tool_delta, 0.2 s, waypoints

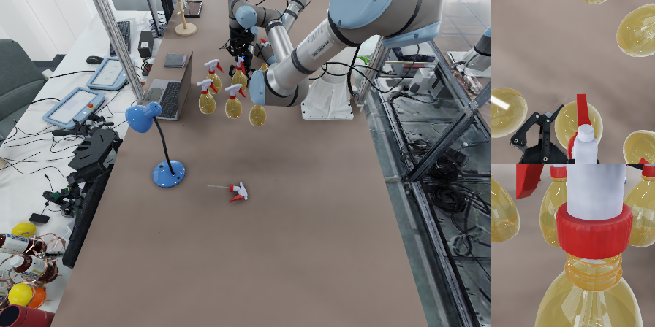R -45 984 1225, -23 59 -78, -96 0 28, 81. L -44 821 1229, 0 100 0, -88 0 -47, 17. Camera 1009, -1 82 58, 100 1 0

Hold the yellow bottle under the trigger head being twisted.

R500500500500500500479 L499502504500500500483
